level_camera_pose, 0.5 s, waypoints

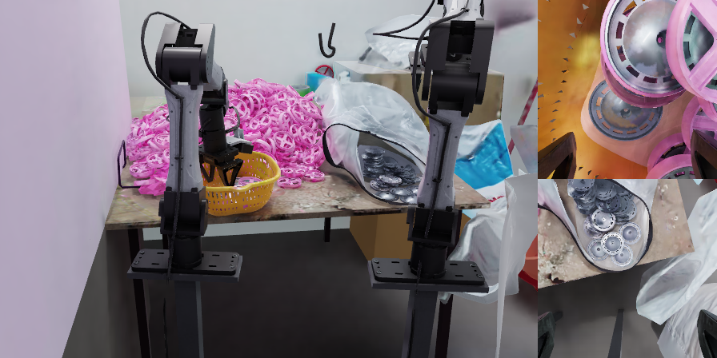R 369 247 1122, 4 90 44, 100 -1 -8, 98. L -119 504 1205, 8 99 6, 69 -1 -72, 76. Camera 554, 0 38 92, 100 -1 0
R592562530504590544600499492098 L470626551508599506569499428076

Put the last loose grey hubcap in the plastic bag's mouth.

L470634552506600507570500429076
